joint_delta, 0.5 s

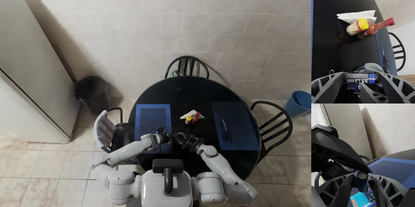R joints -95 -37 62 -100 59 -13 34, 395 -97 131, 54 84 -3, 81 -52 -28, 28. L joints 55 -50 -26 -114 -116 9 32, 399 -88 134, 44 -74 -51, -12 -61 79, 50. Camera -139 45 1331, 56 1 -83, 2 -100 0

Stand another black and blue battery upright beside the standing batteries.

R504497498503500502501481 L500498498499500501504513
